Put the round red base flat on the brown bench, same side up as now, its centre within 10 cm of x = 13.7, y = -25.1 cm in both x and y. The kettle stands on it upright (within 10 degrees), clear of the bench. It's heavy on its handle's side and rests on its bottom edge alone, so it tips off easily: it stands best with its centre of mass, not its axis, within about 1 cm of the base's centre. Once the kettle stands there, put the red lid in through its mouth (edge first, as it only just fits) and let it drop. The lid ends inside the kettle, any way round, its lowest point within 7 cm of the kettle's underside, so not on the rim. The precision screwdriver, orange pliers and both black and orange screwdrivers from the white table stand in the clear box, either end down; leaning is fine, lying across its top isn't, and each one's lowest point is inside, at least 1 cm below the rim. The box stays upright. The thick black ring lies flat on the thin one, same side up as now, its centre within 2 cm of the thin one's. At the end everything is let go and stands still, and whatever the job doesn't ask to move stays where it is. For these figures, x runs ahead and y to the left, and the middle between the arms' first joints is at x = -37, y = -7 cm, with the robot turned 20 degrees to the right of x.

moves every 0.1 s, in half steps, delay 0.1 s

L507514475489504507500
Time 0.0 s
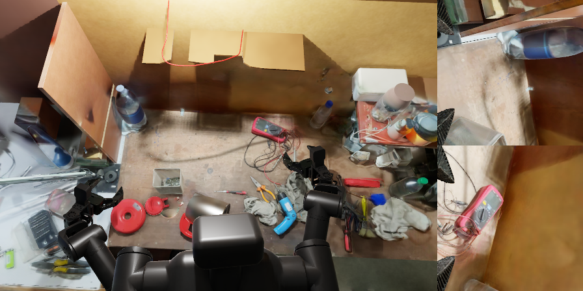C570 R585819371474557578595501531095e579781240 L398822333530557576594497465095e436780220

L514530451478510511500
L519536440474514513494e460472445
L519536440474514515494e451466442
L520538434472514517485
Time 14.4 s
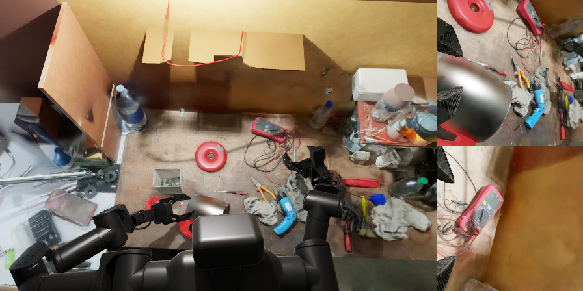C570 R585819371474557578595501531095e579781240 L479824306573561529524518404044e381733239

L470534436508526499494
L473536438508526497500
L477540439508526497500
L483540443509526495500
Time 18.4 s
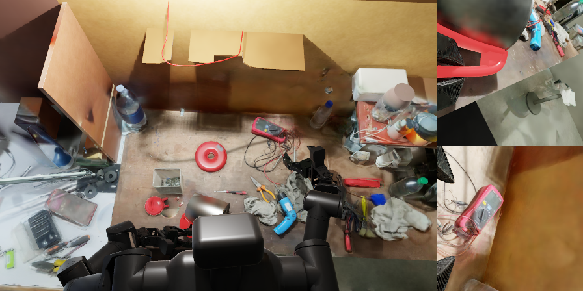C570 R585819371474557578595501531095e579781240 L488858277585552501480536409016e400762235

L492452515
L495436522
L502430520
L505452511
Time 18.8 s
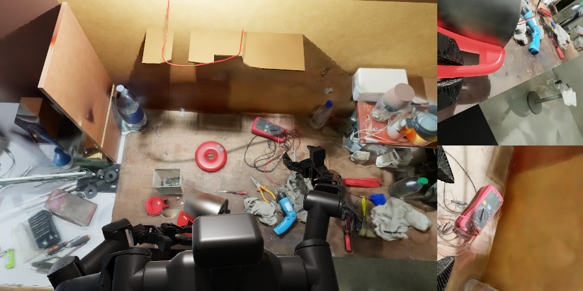C570 R585819371474557578595501531095e579781240 L486851280584554501479535409017e396758235

L505478505
L506492501
L506490503
L506490503
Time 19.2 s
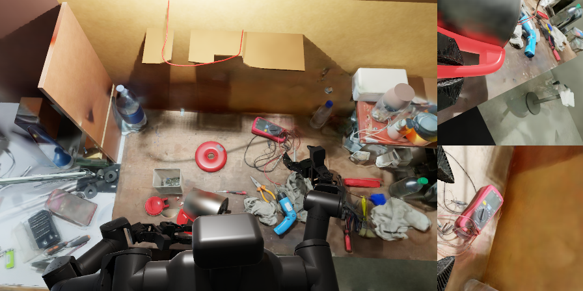C570 R585819371474557578595501531095e579781240 L486848280585553501479535409017e394755235

L506490503
L506490503
L506490503
L505492505
L505492505
L509488525511504507490
L514486548522508519490
L521476561528510521490
L521474561529510524490
L519474561527510523490
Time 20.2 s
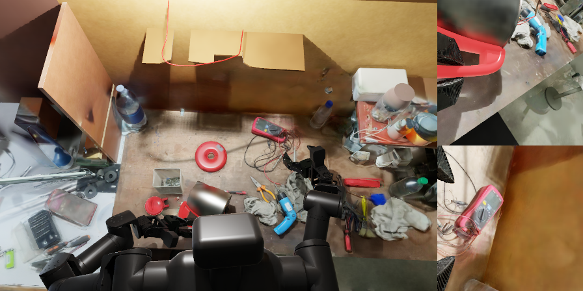C570 R585819371474557578595501531095e579781240 L487847288575566505468543416017e393754236

L521472561525510523490
L518470565525506525490
L518466565525504527490
L517466562523502527490
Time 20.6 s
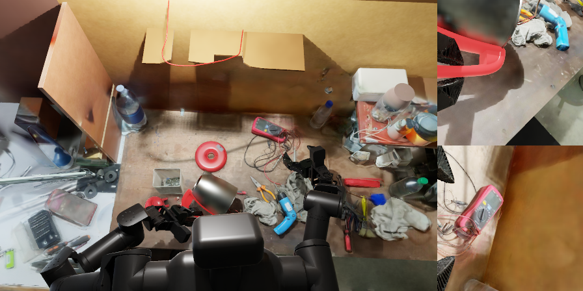C570 R585819371474557578595501531095e579781240 L488844302557581514451548427017e394756238

L516464564521500527490
L512462564519498528490
L512460566519496528490
L510460566519494528490e552548522
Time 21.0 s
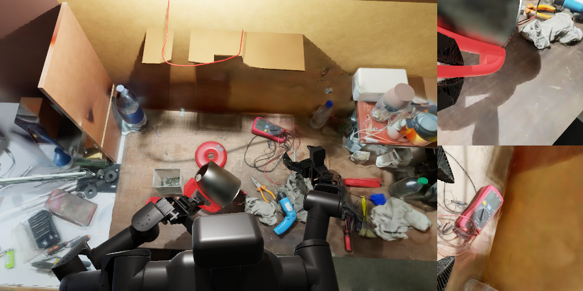C570 R585819371474557578595501531095e579781240 L487840312539589524441544432017e399762241

L508460565519492528490e557548527
L508462563517492528490
L506464563516492530490
L502470567518490530490
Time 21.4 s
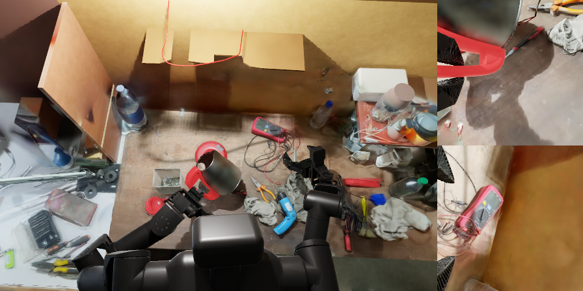C570 R585819371474557578595501531095e579781240 L486834323514592535435536433017e410770247

L500472566518490530490
L496476562518490530490
L496478562519488528490
L495482560519488528490
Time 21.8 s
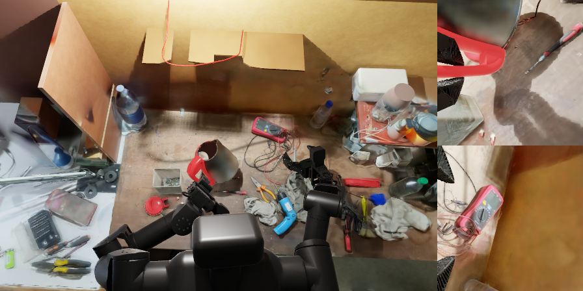C570 R585819371474557578595501531095e579781240 L485830335489588546432527432017e423776255

L493482560521488529490
L491486559521486529490
L491490557521486529490e570512521
L489496553519488528490e569510514
